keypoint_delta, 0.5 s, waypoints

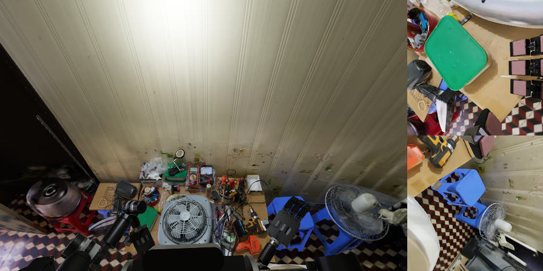R 414 1124 415, -5 37 93, 100 2 5, 117, tips -37 85 167, 68 210 227, 66 238 202, 64 257 170. L -447 1413 399, -67 62 -41, -63 -76 -13, 64, tips -26 -97 157, -18 -162 173, -25 -183 148, -25 -201 120. Camera 1521, -1 73 69, 100 1 0

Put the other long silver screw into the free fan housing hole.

Rt499500500i500500500m499500500r500500500 L465465528557511434551496458t500500500i500500500m500500500r500500500
